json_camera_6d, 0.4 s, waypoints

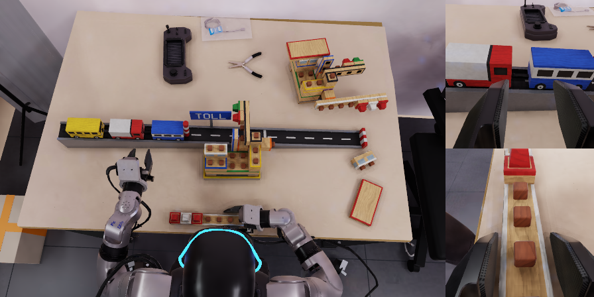R 13 208 955, -93 9 35, 4 -94 35, 41. L -222 11 891, 4 -82 57, 100 4 -2, 36. Camera 985, 0 -34 -94
{"right": {"position": [0.013, 0.208, 0.955], "rotation": [-0.359, -0.338, -0.870, 0.038, -0.937, 0.348], "gripper": 0.041}, "left": {"position": [-0.222, 0.011, 0.891], "rotation": [0.006, -0.574, -0.819, 0.999, 0.038, -0.019], "gripper": 0.036}}

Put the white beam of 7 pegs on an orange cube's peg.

{"right": {"position": [0.010, 0.208, 0.953], "rotation": [-0.349, -0.336, -0.875, 0.029, -0.937, 0.348], "gripper": 0.000}, "left": {"position": [-0.223, 0.011, 0.891], "rotation": [0.005, -0.574, -0.819, 0.999, 0.037, -0.019], "gripper": 0.036}}
